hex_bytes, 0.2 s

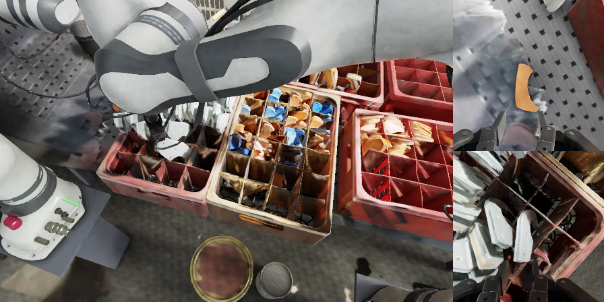R -167 497 365, 0 100 -1, 39 0 -92, 32. L -395 593 668, 0 100 0, 73 0 -68, 44. Camera 718, 0 85 53, 100 0 0

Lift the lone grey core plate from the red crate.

80780183F800800800A368008008008067FD7FE7F5
